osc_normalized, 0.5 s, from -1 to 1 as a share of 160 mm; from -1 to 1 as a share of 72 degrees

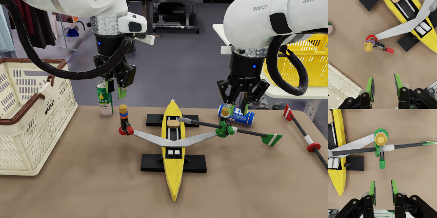R 489 -209 195, 0 0 -100, 10 -100 0, 33. L 511 132 235, 1 1 -100, -59 -80 -1, 41. Camera -93 -8 585, 83 1 -56, 2 -100 2

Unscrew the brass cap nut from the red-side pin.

[0.004, 0.005, -0.001, 0.000, 0.000, 0.000, 0.26, 0.196, -0.018, -0.099, -0.002, 0.003, -0.190, 0.08]
